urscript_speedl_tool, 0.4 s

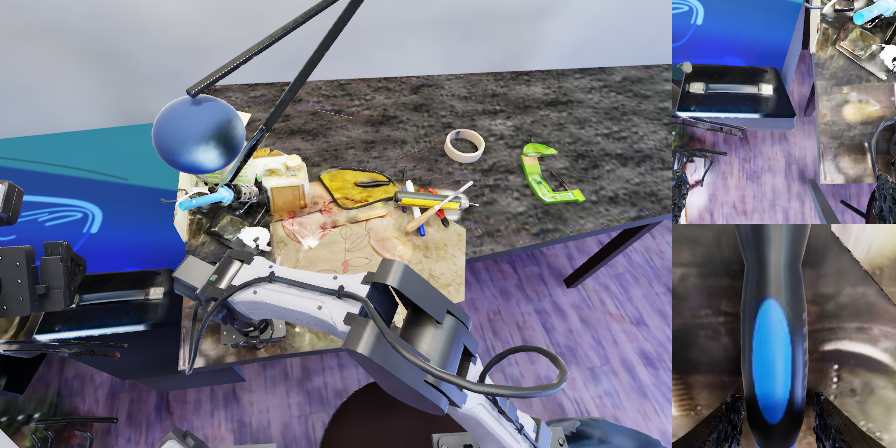R -136 696 209, -1 100 5, 99 1 13, 37. L -343 397 192, -9 82 57, 99 4 10, 94. Camera 709, 0 84 54, 100 0 0

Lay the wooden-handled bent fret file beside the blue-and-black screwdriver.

speedl(in_tool([0.027, 0.005, -0.164, 0.09, 0.06, 0.06]), a=5) # right
rq_move(155) # right
speedl(in_tool([0.000, 0.000, 0.000, 0.00, 0.00, 0.00]), a=5) # left
rq_move(0) # left
